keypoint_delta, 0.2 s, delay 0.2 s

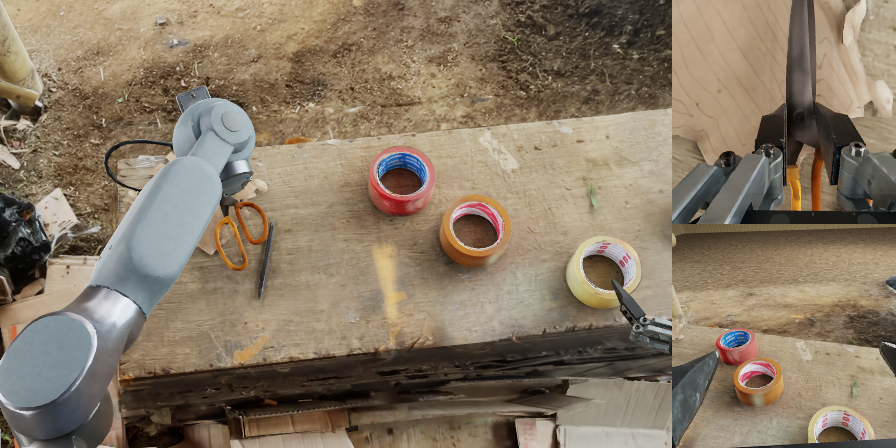R 369 917 360, -39 28 88, 92 1 40, 101. L -176 1155 572, -11 97 24, 92 0 40, 18. Camera 1192, 0 91 41, 100 0 0

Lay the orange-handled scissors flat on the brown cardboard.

L471504509490499499505499505
